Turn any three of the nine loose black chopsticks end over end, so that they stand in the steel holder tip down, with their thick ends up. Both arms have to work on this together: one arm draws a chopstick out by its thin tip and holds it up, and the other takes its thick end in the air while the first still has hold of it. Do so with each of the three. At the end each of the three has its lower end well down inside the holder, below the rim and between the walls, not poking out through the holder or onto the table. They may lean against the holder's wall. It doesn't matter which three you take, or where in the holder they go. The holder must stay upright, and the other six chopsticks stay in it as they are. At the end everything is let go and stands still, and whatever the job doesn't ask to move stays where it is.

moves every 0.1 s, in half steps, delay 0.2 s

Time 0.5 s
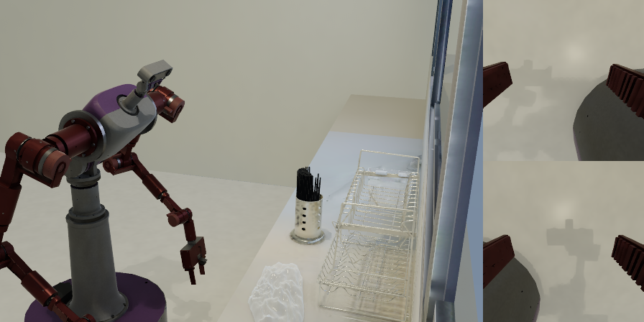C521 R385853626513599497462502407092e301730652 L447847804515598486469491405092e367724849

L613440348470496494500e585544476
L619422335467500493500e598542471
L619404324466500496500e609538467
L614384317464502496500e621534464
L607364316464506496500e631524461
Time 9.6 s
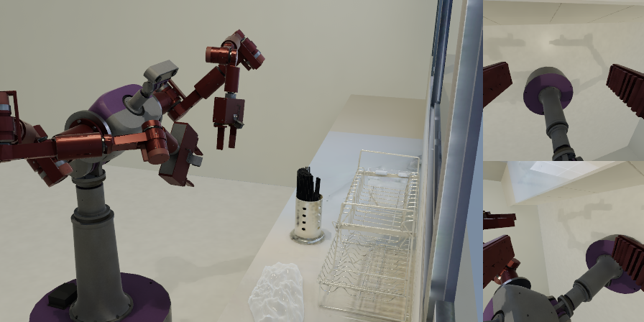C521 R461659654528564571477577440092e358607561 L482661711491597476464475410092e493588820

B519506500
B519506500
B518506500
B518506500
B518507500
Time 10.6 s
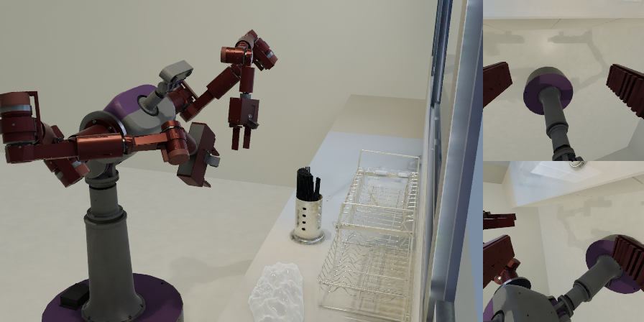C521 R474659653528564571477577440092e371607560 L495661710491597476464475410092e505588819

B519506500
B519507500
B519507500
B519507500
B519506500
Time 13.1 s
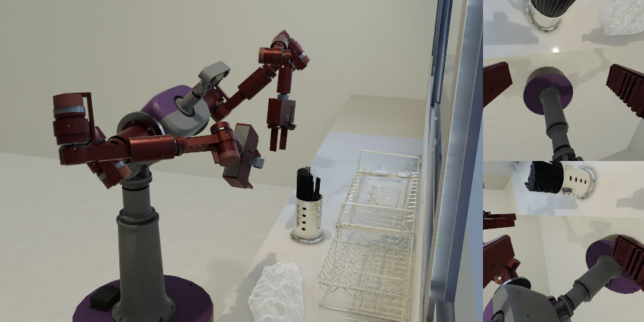C521 R504659651528564571477577440092e402607557 L525661708491597476464475410092e536588816

B519506500
B519506500
B519506500
B519506500
B519507500
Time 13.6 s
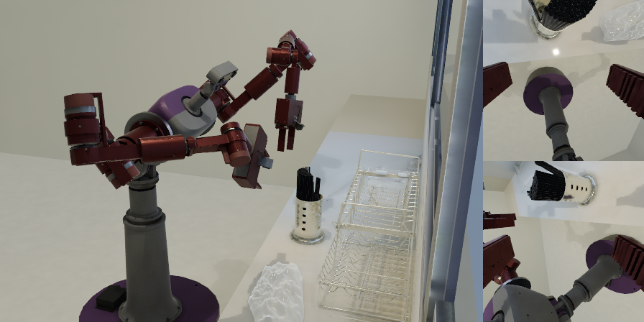C521 R511659650528564571477577440092e409607557 L532661707491597476464475410092e543588816

B519507500
B519507500
B519506500
B518506500
B518506500
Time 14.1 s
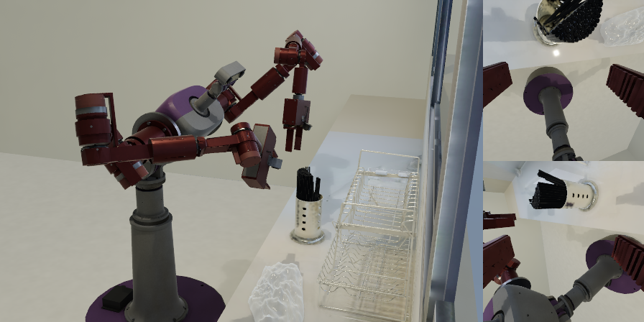C521 R517659650528564571477577440092e414607556 L538661707491597476464475410092e549588815

B518506500
B519507500
B519507500
B519507500
B519506500
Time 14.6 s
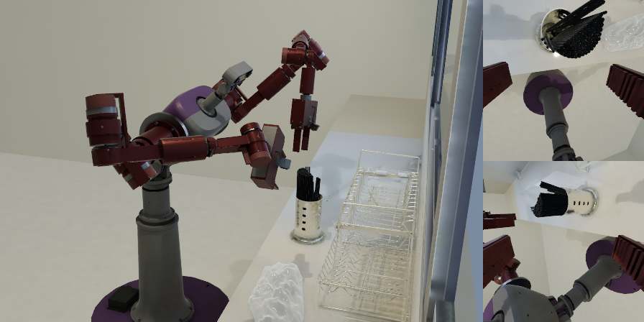C521 R524659650528564571477577440092e421607556 L545661706491597476464475410092e555588815

B519506500
B519506500
B514505500
B509504500
B505502500
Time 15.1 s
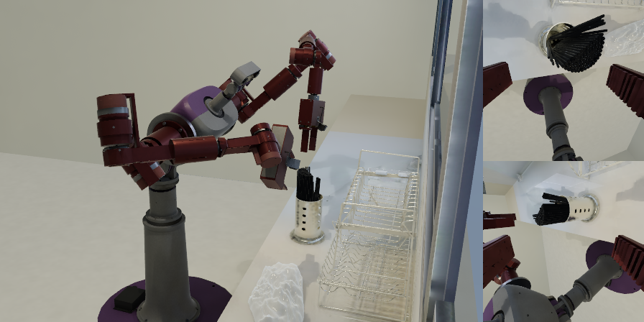C521 R529659649528564571477577440092e426607555 L550661706491597476464475410092e561588814

hold
hold
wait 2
L487504494503494501500e486484486
L461514481512478504500e449444455
L444526470519458504500e402408422
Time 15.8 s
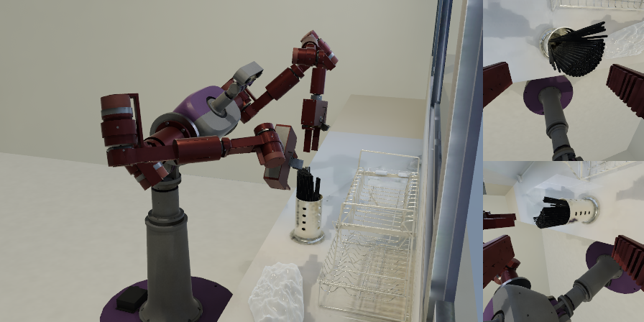C521 R531659649528564571477577440092e428607555 L552661706491597476466475410092e560586812

L452536469521438498500e362394407
L479534474517430494500e342406406
L506524481509436490500e356434424
L517510487503456490500e404464455
L507504495500484496500e463488482
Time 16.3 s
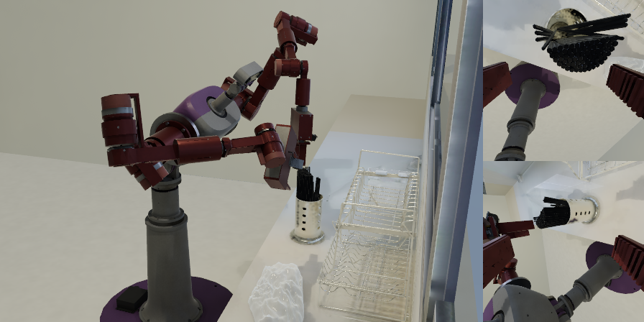C521 R531659649528564571477577440092e429607555 L543670699500599489521489403092e533566794

hold
hold
hold
hold
R501498504506500498460 L503500503500500500460
R505496507511500496460 L507502508500498500460
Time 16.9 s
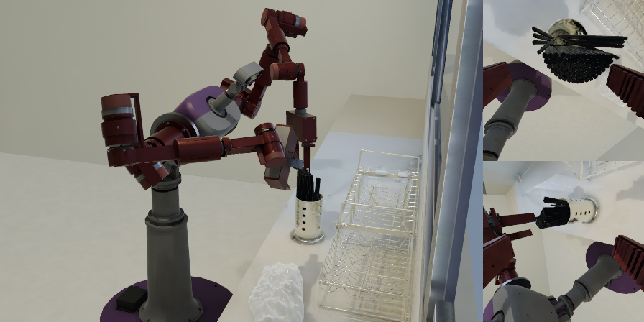C521 R531659649528564571477577440092e429608555 L544670698504599489528488405092e524563790

R507492512521500492460 L514504514500496500460e540512521
R510486515530500489470e493580471 L519504516500496500461e554518529
R506494511519502493487e498570477 L511504511499498503478
R508494510519502493495 L511504511499496503493
R510488515528500489500 L516504515e539516524
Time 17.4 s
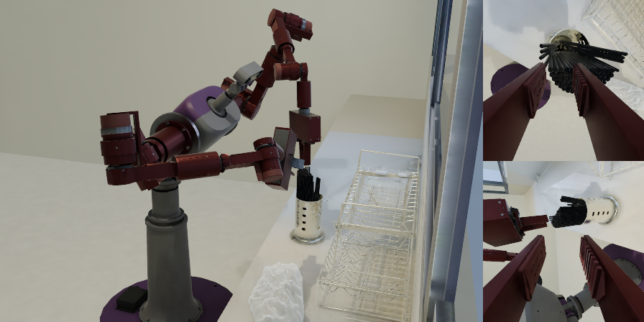C521 R533657652531550581482586453030e428618551 L547671701504599488530488405022e531565794

R511484517532500490500 L517504517500496500500e549522528
R513486517534500489500e505580485 L517504517500496500500
R513488517534500489500e508608486 L515506518500496500500
R513492517532500490500 L514504514e531516520
R513492517532500490500 L512508508500496500500e536520516
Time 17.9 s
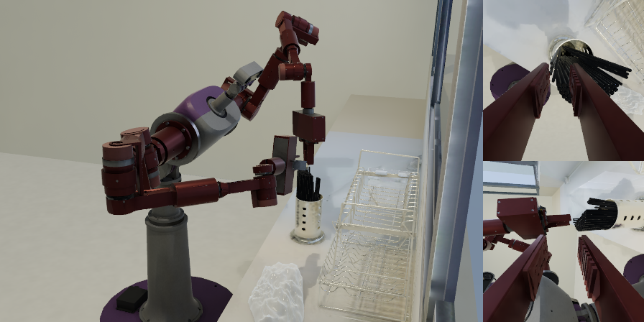C521 R536653657535523591493597478027e428636548 L551672705504599488533488407018e538568798

R513490517533500492500 L507512506
R512494515533502492500 L503516503
R512492515532502490500e514642531 L502516499
R510494515529500491500 L501516497
R509490514526500490500 L499514498e518514497
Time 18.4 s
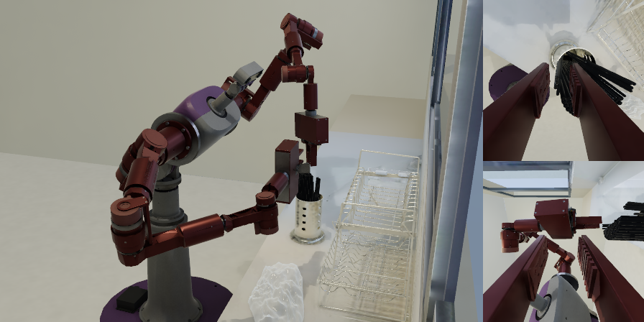C521 R539648661536489592504599511027e432670551 L554675706504599488536487407018e543571801

R504494509515500494500e511576534 L500508500e518514502
R505496507516500496500e510570537 L500510500
R508492510519500493500 L500510500
R505492509515500494500 L500508500
R505494507513500495500e511566545 L500506500
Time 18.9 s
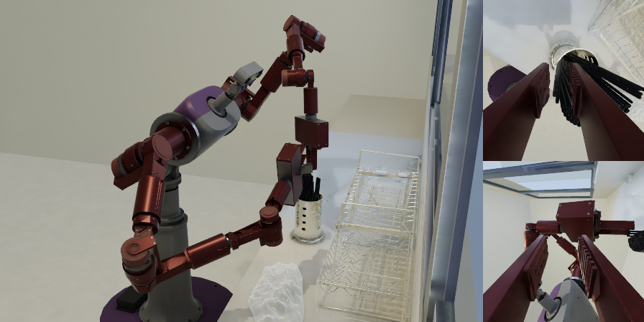C521 R541646664535471589511596527027e435692559 L554678706504599488536488407018e545572800

R505494507515500494500e513576557 L499506498
R505494507515500494500 L500506500
R505494507513498495500 L500506500
R505494507511500496500 L500506500
R504494505512500498500e508558561 L500504500
